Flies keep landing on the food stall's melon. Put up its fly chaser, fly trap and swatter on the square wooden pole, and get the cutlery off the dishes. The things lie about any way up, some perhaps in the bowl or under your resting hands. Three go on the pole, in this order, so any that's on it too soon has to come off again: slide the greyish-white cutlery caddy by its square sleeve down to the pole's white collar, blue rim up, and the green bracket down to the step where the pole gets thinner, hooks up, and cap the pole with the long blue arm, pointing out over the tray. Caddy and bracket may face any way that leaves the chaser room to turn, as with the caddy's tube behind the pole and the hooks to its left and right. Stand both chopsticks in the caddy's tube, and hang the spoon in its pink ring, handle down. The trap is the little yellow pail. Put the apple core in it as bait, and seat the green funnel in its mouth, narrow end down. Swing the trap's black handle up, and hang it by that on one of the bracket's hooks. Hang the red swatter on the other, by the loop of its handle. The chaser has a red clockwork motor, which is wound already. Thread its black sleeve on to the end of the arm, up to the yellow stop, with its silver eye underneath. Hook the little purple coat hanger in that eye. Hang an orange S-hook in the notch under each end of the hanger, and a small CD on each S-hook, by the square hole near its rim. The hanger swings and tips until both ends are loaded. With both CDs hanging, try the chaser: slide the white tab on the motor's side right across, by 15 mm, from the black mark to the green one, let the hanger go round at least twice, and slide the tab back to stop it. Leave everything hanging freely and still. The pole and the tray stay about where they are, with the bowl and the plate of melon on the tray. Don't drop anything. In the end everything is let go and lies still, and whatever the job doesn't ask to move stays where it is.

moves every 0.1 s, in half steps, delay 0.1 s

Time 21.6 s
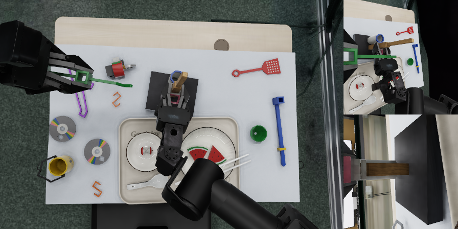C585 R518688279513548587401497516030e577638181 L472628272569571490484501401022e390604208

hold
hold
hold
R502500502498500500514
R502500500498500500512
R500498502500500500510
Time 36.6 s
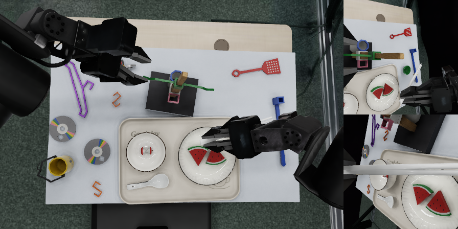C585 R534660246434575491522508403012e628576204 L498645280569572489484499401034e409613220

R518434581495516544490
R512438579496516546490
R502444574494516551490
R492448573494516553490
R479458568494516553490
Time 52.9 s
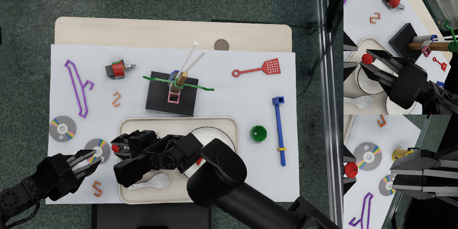C585 R477689238429571504478473594022e584635184 L467674233560573533556491418016e391608148

R496500498
hold
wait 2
L512514505502500498500
L521524510
L521522508
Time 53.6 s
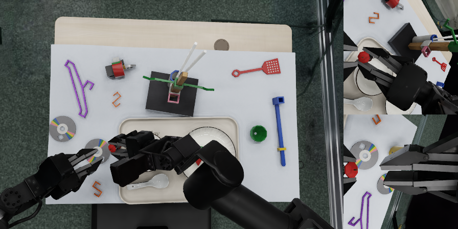C585 R476688238429570504480474595022e582636183 L469676233560573534556492418016e391609148

L519516511502500498500
L515516509
L515514507
L510510505
L508508503
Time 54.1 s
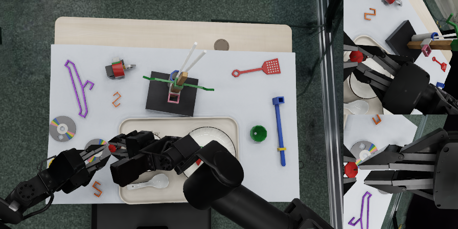C585 R476688238429570505480474595022e582636183 L472680235560572534556492418016e394613151

L508510505
L508510505
L506508504
L504506502
L504506504
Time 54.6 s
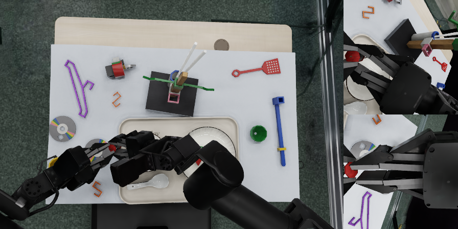C585 R476688238429570505480474595022e582636183 L474682236561572534556492418016e395616152

L504504502500500498484
L502502502500500498484
L502500500500500498493
hold
hold
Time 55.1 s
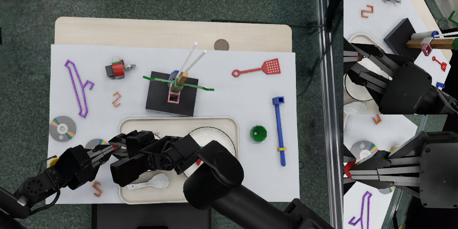C585 R476688238429570505481474595022e582636183 L475683237561571534556492417002e396616152

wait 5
R498500500500500500514
R498500500500500500513
R498500500500500500511
hold
hold
hold
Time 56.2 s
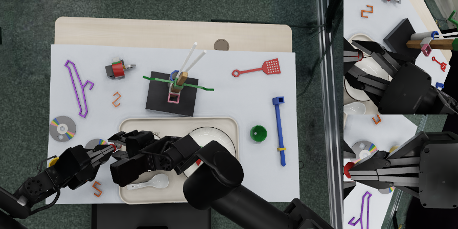C585 R476688238429570505481474595034e583636183 L475683237561571534556492418002e396616152

hold
R514488501
R530478502
R550466502
R562458501
R540474501
R514492501
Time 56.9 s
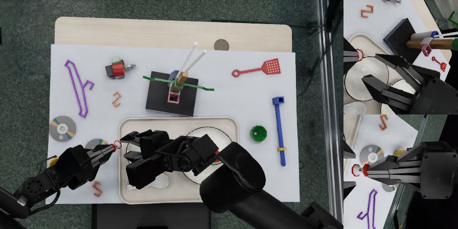C585 R485682238429570505480474594034e590633181 L475683237561571534556492418002e396616152

hold
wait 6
R522506500498506502500 L486502495499506508499
R544510501496514504500 L471506490497514516499
R578520502496524504537 L453506488498524528499
R596522499497528508537 L440508482497532534499
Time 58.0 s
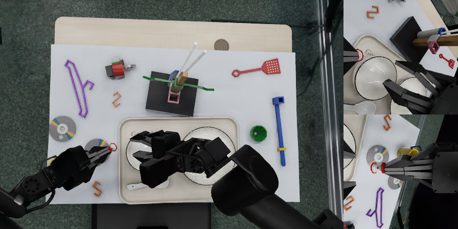C585 R492682239428568509488475596040e595630176 L471684235557577529551494414002e392613156

R614530497495532508525 L432506481497536538499
R622532499495536508507 L428508479497538542499
R628534496493538509500 L428508479495538542499
R628534494493536509500 L428508479495538542499
R628536496494536506500 L430508479497538540499
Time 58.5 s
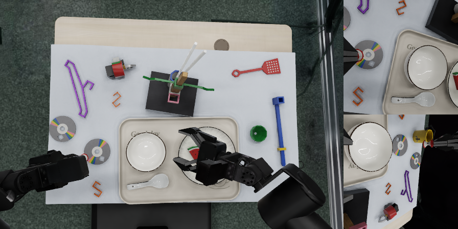C585 R521688239427561529521479596071e609620160 L452687228531594509520503402002e381602171

R628536496492536507500e516466447 L434508479495536538499
R628534496493536509500e506474451 L444508482494528533499
R628534498495540510500 L457506487498522524499
R628536496495538508500 L469504490499516518499
R628534496493538509500 L479504492499510512499
